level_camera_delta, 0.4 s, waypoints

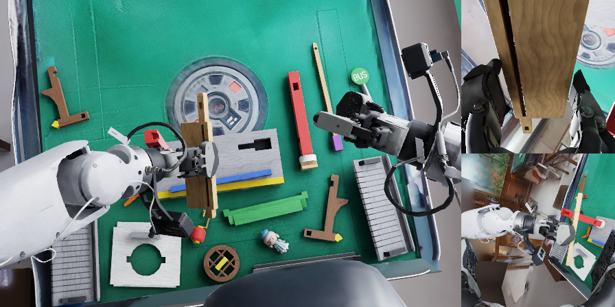R 129 670 178, -88 25 41, 41 84 35, 120. L -59 887 148, 59 77 24, -81 58 10, 64. Camera 1147, 0 98 17, 100 0 0

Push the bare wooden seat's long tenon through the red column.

R564523484550482493501 L539552514485443488459
